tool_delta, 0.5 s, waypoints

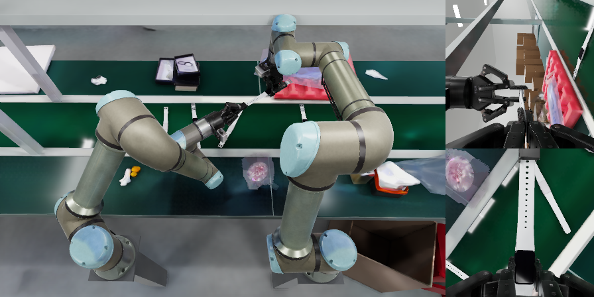R 195 851 784, 0 100 0, -56 0 83, 23. L 76 853 705, 82 0 57, 0 100 0, 4. Camera 1083, -1 86 51, 100 1 0

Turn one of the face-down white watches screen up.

R501501511500500497477 L495501457500500500540
